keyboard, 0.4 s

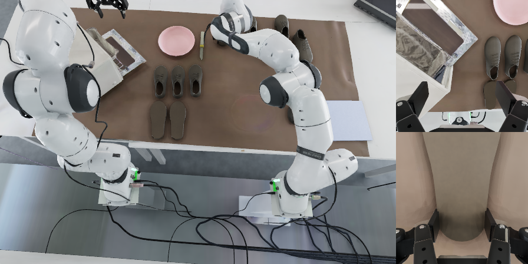R 136 1071 912, -2 99 13, 99 1 13, 56. L -343 753 758, 3 100 -8, 100 -3 -7, 88. Camera 1085, 0 94 33, 100 0 0

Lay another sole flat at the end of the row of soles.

R> r45 w1 x40
